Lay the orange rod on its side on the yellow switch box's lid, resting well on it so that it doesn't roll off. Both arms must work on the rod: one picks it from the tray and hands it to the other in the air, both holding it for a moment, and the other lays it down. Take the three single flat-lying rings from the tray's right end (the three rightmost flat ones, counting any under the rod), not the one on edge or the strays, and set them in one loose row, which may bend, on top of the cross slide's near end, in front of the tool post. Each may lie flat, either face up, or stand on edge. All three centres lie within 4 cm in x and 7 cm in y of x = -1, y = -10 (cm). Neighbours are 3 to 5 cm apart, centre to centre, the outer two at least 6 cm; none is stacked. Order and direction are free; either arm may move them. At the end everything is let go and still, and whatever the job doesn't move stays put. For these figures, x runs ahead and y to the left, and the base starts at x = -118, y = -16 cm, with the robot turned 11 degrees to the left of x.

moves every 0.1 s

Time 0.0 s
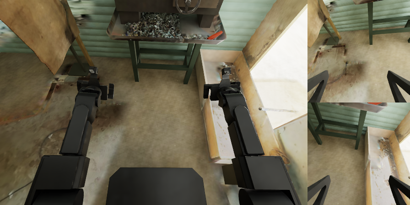C559 R574631352508555583599485500099e582607235 L436631351489554583598518501099e431607234

R506500502497506504460 L503497497501501499460
R512499504495512508460 L507495494502501498460
R513495509496515510460 L510493491502502497464
R510495511495514511480 L512493489502502495484
R510499509494514511500 L513491489503502495500
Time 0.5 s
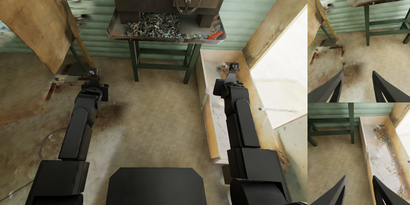C559 R581631354518564574598496480044e576607241 L439629349493552585599514499048e431607231

R512500508495515510500 L513491488503502495500
R511500508495514510500 L513490488503502495500
R510500508494514511500 L512489488504502495500
R512500508494514510500 L511489489504502495500
R512499509494514510500 L510492489503501496500
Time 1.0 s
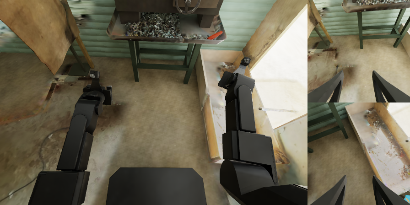C559 R589630356524576561589508455044e571606251 L446625343501548588600508495048e433608225

R511501508494514510500 L509492490502501496500
R511501508494514510500 L509492491502501496500
R510502507493514510500 L506492493503501497500
R510501507494514510500 L506495493502501497500
R504501506497508506500 L503497495
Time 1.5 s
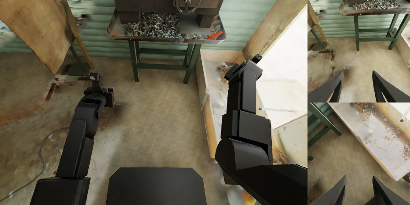C559 R596630359525585547573516433044e569602263 L449622340505546589600504493048e434608221

R503502505496507505500 L503497496
R503505502495509507500 L503496496501500498500
R504501506496508507500 L503497496
R501498506498504504500 L502499496
R503500504498504503500 L502498497501500498500
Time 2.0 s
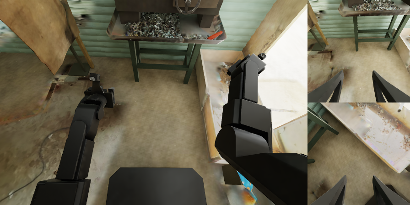C559 R598630361522589539563517424044e569598270 L450621339506545589600502493048e434608220

R505503501496506504500 L503498497
R507501503496507504500 L503498496
R507498505497507504500 L502498496500501498500
R507499503498505503500 L502498497
R506500500 L499499498
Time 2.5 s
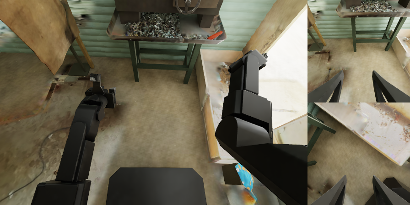C559 R599630362520592533555518418044e569595275 L452620339508544589600500491048e435608219

R506501498 L498499498
R506500499e508499499 L498499498
R505500499 L497500498
R505500499 L498500499
hold
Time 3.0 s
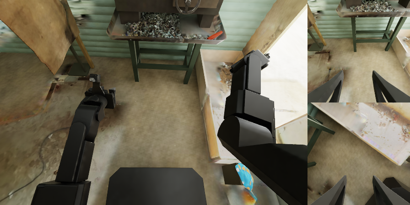C559 R601630362520592532554517417044e570595275 L452621338508544589600500491048e435608219

hold
hold
hold
B505501499
B510501498
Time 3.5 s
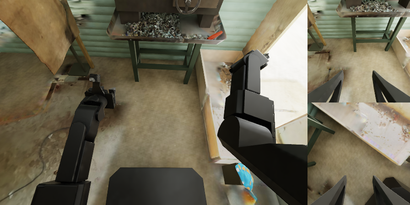C559 R601630362520592532554517418044e570595275 L452620338508544589600500491048e435608219

B515501498
B518502499
B520502499
B520503499
B520503498
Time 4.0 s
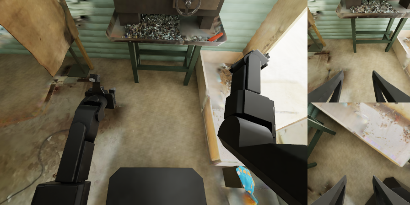C560 R601628360521592532553517417044e570592273 L451618337509544589600500490048e433606218

B520503498
B520503498
B520503498
B520503499
B520503499
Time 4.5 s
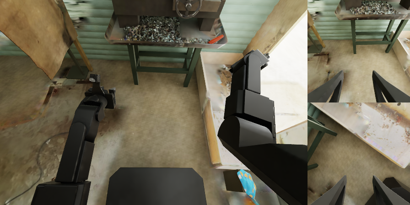C560 R602629360521592532553517417044e571594273 L453620338509544589600500490048e435608219

B520503498
B520503498
B520503498
B520503499
B520503499
